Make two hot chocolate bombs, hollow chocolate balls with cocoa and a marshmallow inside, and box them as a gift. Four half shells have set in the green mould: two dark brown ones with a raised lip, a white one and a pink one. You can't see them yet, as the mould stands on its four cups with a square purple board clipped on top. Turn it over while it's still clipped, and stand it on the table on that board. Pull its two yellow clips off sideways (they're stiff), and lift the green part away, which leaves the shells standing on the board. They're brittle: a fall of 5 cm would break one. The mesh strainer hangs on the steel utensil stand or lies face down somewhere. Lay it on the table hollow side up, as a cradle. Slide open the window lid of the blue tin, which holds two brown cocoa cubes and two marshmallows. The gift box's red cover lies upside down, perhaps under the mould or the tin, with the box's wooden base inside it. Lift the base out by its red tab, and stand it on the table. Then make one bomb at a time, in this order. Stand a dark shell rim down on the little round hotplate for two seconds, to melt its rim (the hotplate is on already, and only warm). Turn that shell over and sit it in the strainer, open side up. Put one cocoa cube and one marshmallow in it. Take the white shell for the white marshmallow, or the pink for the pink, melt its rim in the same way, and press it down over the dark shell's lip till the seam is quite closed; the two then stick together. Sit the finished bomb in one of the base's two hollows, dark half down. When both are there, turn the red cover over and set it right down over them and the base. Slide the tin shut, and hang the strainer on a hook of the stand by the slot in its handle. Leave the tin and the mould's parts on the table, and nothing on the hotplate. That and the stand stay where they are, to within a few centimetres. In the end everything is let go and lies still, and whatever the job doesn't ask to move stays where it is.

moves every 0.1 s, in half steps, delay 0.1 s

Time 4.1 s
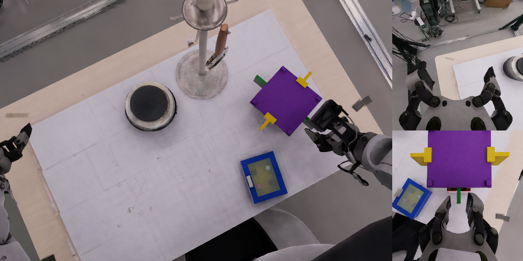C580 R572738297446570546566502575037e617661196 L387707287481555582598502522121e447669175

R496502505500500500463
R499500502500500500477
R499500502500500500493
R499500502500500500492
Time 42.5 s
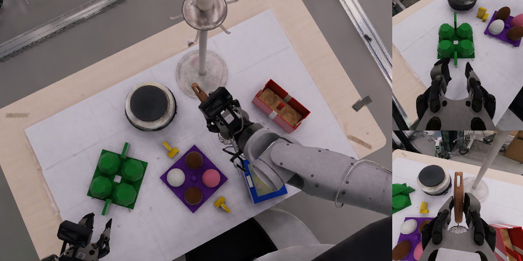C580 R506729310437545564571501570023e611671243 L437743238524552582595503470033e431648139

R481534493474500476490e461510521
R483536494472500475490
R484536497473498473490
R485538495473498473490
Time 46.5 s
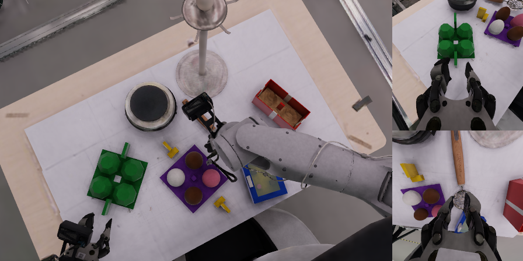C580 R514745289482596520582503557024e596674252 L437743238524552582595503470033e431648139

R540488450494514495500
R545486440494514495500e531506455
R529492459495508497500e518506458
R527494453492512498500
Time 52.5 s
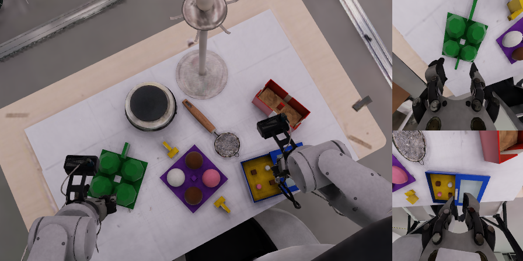C580 R555740272492599511593503538019e616669217 L439732251499595531600502496056e428654157

R510486567504478502500e526494566
R512484579506476501500e528490576
R512488557507484499500
R509488554504484500500
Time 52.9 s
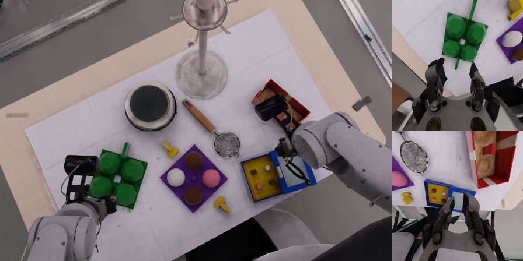C580 R556737285489599513586503552019e620668229 L439732251499595531600502496056e428654157

R508488562504478502500
R512484575506480501500e518482567
R509488551504486500500e521480557
R511490546505486498500
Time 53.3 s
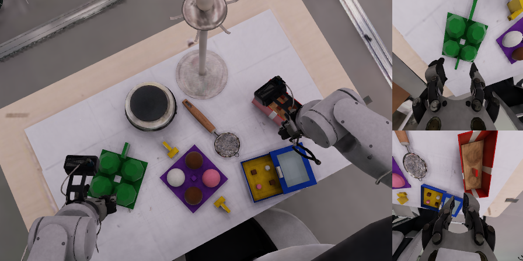C580 R557735296485598513578504563019e622666238 L439732251499595531600502496056e428654157

R506494538502486501500
R506494538502490501500
R506494534503492499500e511482537
R505494527503494499500e516478537
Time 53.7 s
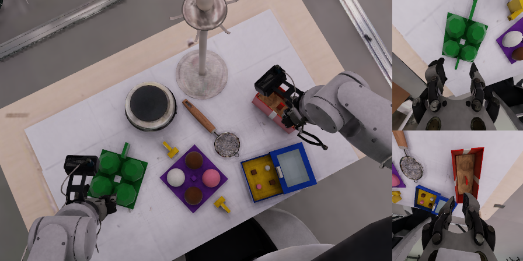C580 R558733304483598513572503570019e623664244 L439732251499595531600502496056e428654157

R509496522503494499500
R507496517502494501500
R504498515
R505496518501496498500e506486523
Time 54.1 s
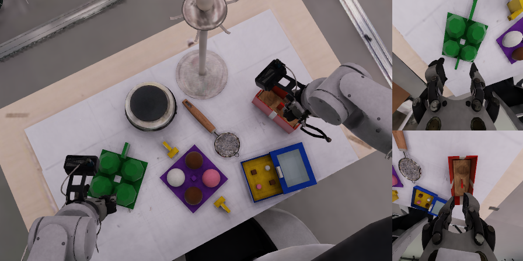C580 R558732307482597513568503573019e625661249 L439732251499595531600502496056e428654157

R503496517501494498500e509482527
R506498514
R504500506
hold
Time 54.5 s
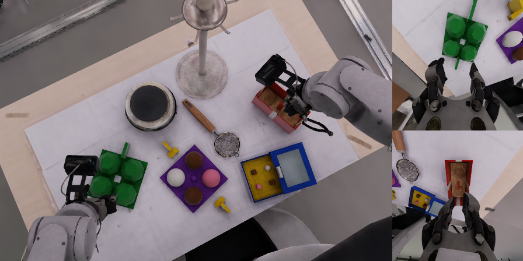C580 R558732310482598513566502575019e626659253 L439732251499595531600502496056e428654157

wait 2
R497526501500502500500
R494552504
R491558500
R490550502
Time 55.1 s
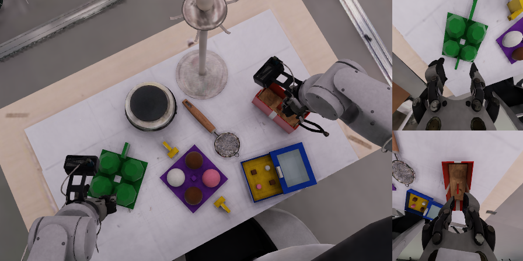C580 R558738311483597514567501574019e624661252 L439732251499595531600502496056e428654157

R492536503
R495526502
R496512503499502502481
R497504501500502500481
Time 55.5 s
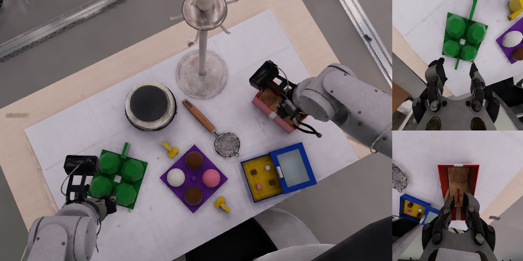C580 R557745311482598513567502574013e621663252 L439732251499595531600502496056e428654157

R498500499500500500492
R500500500
hold
hold
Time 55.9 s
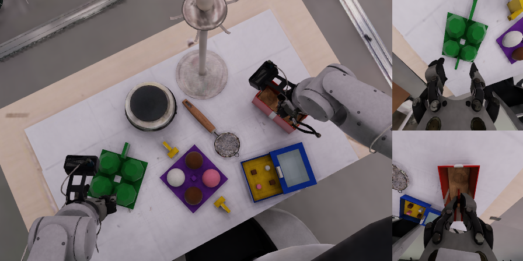C580 R557745311482598513567502574005e621663252 L439732251499595531600502496056e428654157

R500488500
R500476500
R501456503
R502442501
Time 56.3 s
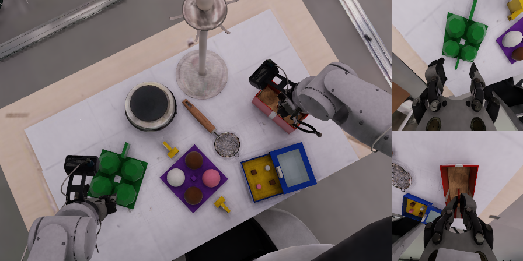C580 R557742311482598513567502574005e622662253 L439732251499595531600502496056e428654157

R501426503e529470519
R501416503e531464524
R504446506
R501480507
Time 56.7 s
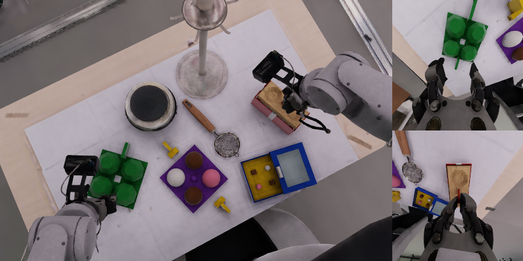C580 R557728311482598513567503574005e626658256 L439732251499595531600502496056e428654157

hold
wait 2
R480496477500486500496
R459494456500472500496
R464496460500478500496
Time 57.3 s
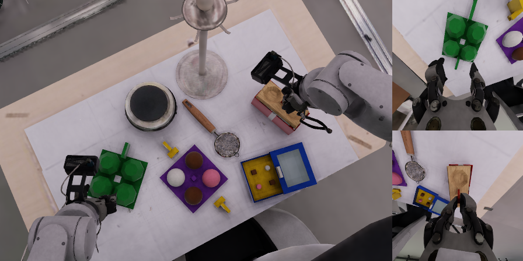C580 R554727309482598512562502578005e626657256 L439732251499595531600502496056e428654157

R463492462500478500496e500490518
R456486454500470500496e498488523
R464486465502474501496
R465486463502474501496
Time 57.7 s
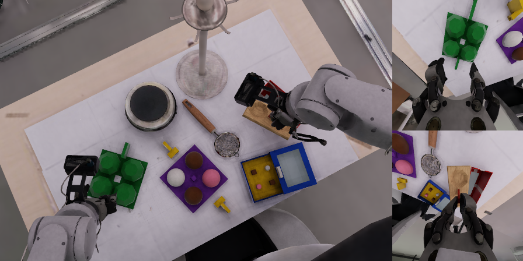C580 R547725301480598508549502587005e625656259 L439732251499595531600502496056e428654157

R458486453500468500496
R460488458499474502496e489496523
R459486462502476501496e486494529
R457484457503468499496
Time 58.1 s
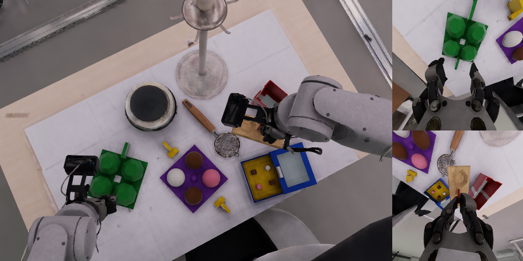C580 R539722293478598504530502595005e623657262 L439732251499595531600502496056e428654157

R461486461500474500496
R459486460499476502496
R454486453499468502496e471500528
R458488459499474502496e475494532
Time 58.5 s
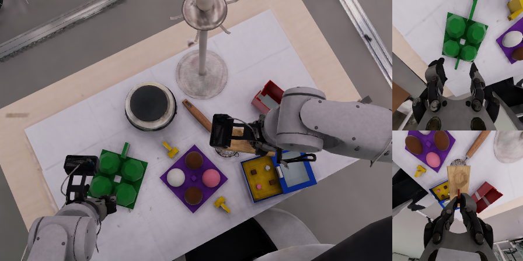C580 R532720286479598501513502599005e619658265 L439732251499595531600502496056e428654157

R460488463502474501496
R451486454502468501496
R457488457501474503496
R456490458501474503496e462494533
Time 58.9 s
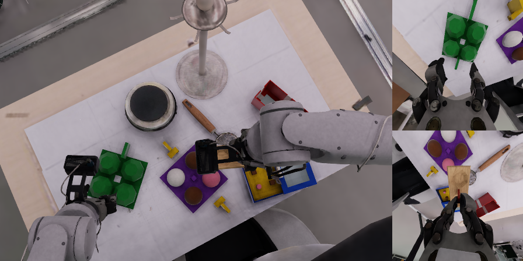C580 R522718277479598496490502599005e611659270 L439732251499595531600502496056e428654157

R455492451500470500496e452490539
R460492463500474500496
R459494460500474500496
R454496453500470500496e443496526
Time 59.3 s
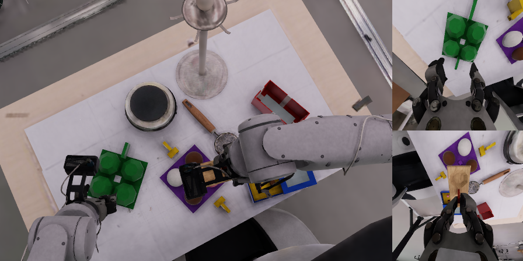C580 R514716268480598492472502596005e603658275 L439732251499595531600502496056e428654157

R458496457499474502496e451486532
R459498462502474501496
R454500453502468501496
R459498456499474502496
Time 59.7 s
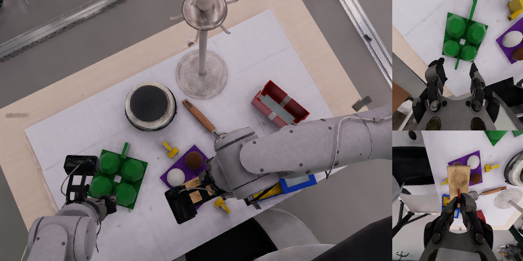C580 R506716260482598488453502588005e593658279 L439732251499595531600502496056e428654157

R460504458500486500496e443486521
R454510453500490500496e432484520
R448508448502488501496
R449514446502494501496
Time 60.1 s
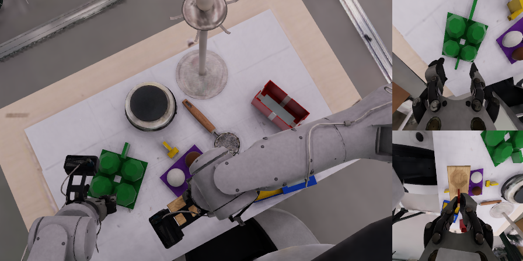C580 R497717251483597485444503583005e581657281 L439732251499595531600502496056e428654157

R449520444e431498491
R453526441e430494493
R465516463
R467526466
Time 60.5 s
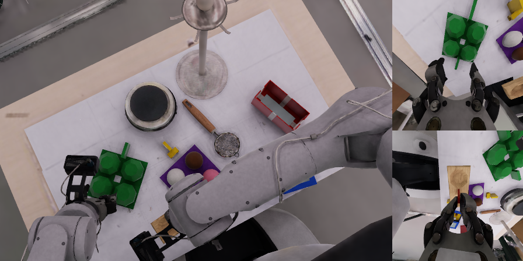C580 R488721241483598486443502582005e570657279 L439732251499595531600502496056e428654157

R463540462
R464548451e447500476
R474532463e456492490
R481540480
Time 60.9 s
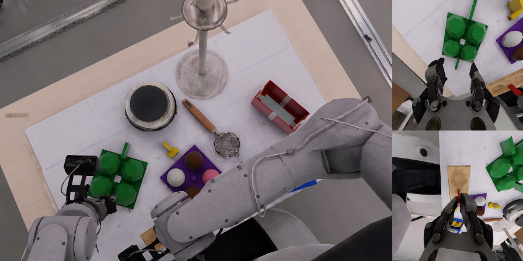C580 R481729233483597485443502582005e561659274 L439732251499595531600502496056e428654157

R481558484
R486566478
R493556483
R498546490
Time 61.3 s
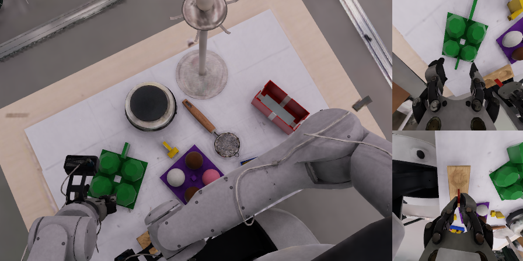C580 R477739231483598486443502582005e556660270 L439732251499595531600502496056e428654157

R502528496
R503518495
R498514495
R500510496500498500516
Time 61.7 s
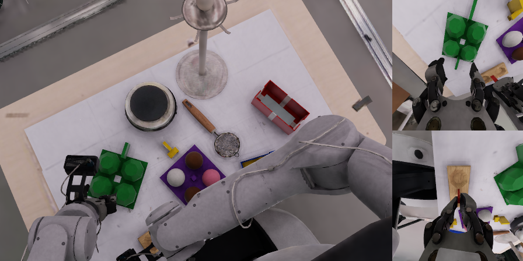C580 R477745230483598486443502582005e555661268 L439732251499595531600502496056e428654157

R500504496500498500516
R498502495499500502512
R500502496
hold
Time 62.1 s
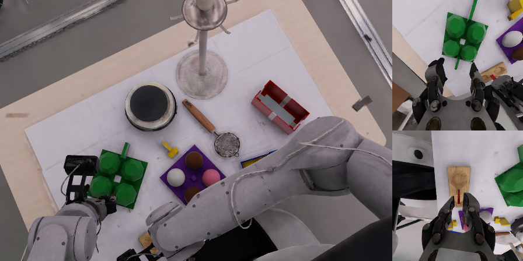C580 R477746230483597486443502582019e555661268 L439732251499595531600502496056e428654157

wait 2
R504476500
R509450504
R503460508
R497486505
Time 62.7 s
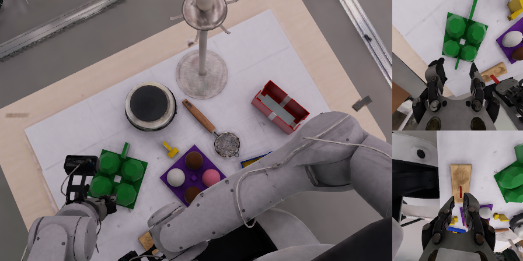C580 R479740230483597486443502582019e557661270 L439732251499595531600502496056e428654157

hold
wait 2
R526494515
R552490530
R544494528
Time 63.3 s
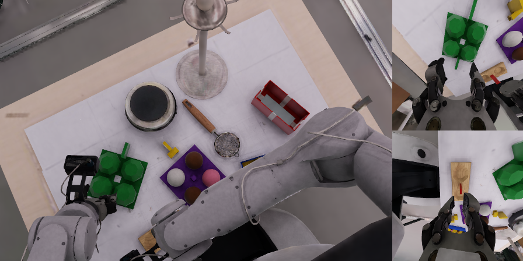C580 R481739231482597485443502582019e560660272 L439732251499595531600502496056e428654157

R546494529
R557490530
R564492538
R564492538
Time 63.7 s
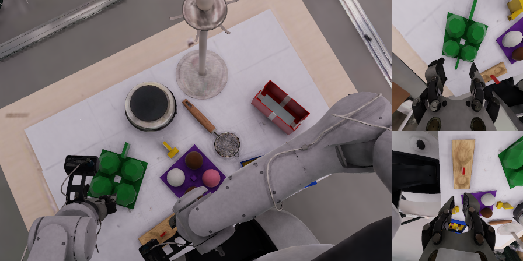C580 R492737237482597485443502582019e570658278 L439732251499595531600502496056e428654157

R565490536
R563492535
R563492535 L525504499
R567490537 L552508499
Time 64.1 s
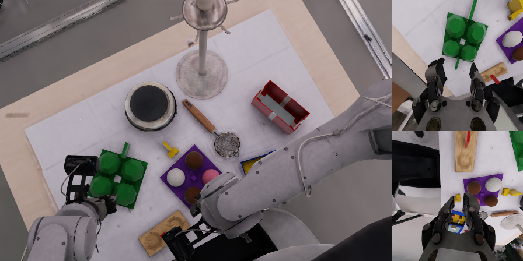C580 R504735244482597485443502582019e583654283 L439732251498595531600503497056e429655157

R565490536 L568508498
R561490534 L571508497
R559490533 L575510497
R561492534 L583510498
